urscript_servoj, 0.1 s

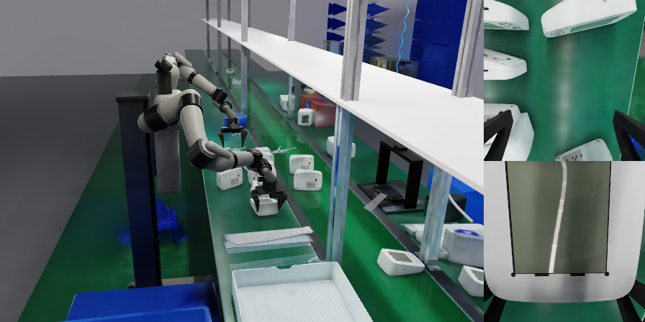R joints -26 60 -50 -123 -27 40 -70, 385 -182 35, -1 7 -100, 99 11 -1, 89. L joints -79 87 -93 -127 14 23 -51, 287 241 172, 1 -20 -98, -100 -4 0, 90. Camera 73 -1745 820, 12 93 -34, 99 -13 0
servoj([-0.4537, 1.0488, -0.8690, -2.1470, -0.4693, 0.6898, -1.2186]) # right
rq_move(2) # right
servoj([-1.3817, 1.5151, -1.6220, -2.2209, 0.2393, 0.4080, -0.8875]) # left
rq_move(1) # left

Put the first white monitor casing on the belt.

servoj([-0.4648, 1.0556, -0.8657, -2.1562, -0.4617, 0.7029, -1.2262]) # right
rq_move(32) # right
rq_move(0) # left
